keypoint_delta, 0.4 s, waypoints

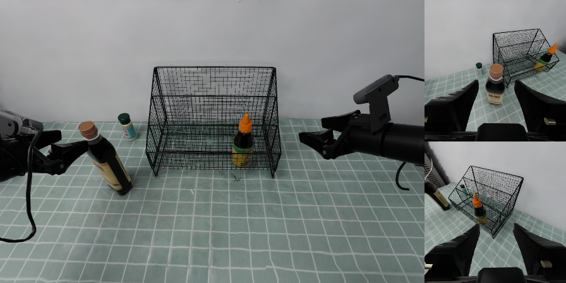R 213 322 334, -51 49 70, 81 1 59, 66. L -296 313 302, 38 44 82, 91 0 -42, 70. Camera 553, -1 73 69, 100 2 0

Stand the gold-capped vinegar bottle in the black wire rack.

R500499500496500498504500504 L521513546494498504502497499
